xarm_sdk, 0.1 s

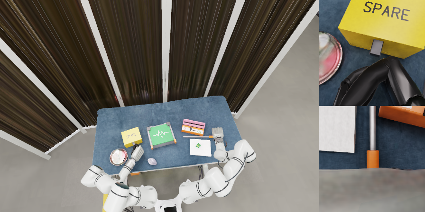R 397 -432 8, 2 18 -98, 99 -13 0, 29, tips -18 96 109, -35 121 135, -30 86 77, -42 86 60, -61 80 54. L 365 210 39, 57 31 -76, 48 -88 0, 0, tips 6 96 101, 31 103 134, 31 83 84, 45 84 68, 61 80 58. Camera -95 34 1296, 55 -3 -83, -10 -99 -3
right.set_servo_cartesian([397.3, -431.8, 8.1, -179.9, -10.5, 82.7])
right.set_gripper_position(235)
right.move_thumb(-17.8, 96.4, 109.5)
right.move_index(-35.2, 120.9, 134.6)
right.move_middle(-30.1, 86.3, 77.4)
right.move_ring(-42.0, 85.5, 59.8)
right.move_little(-61.0, 80.4, 53.8)
left.set_servo_cartesian([364.9, 210.3, 38.9, 179.9, -40.2, 28.9])
left.set_gripper_position(0)
left.move_thumb(6.2, 96.2, 101.1)
left.move_index(31.0, 103.5, 134.4)
left.move_middle(30.7, 82.9, 83.5)
left.move_ring(44.6, 83.9, 67.6)
left.move_little(60.8, 80.5, 57.5)

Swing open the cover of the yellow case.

right.set_servo_cartesian([397.5, -429.0, 28.0, -179.8, -10.6, 82.7])
right.set_gripper_position(292)
right.move_thumb(-17.6, 96.7, 109.0)
right.move_index(-35.1, 120.1, 134.3)
left.set_servo_cartesian([384.1, 214.0, 37.7, 179.9, -40.1, 28.9])
left.move_thumb(6.4, 96.1, 101.9)
left.move_index(31.2, 104.0, 134.7)
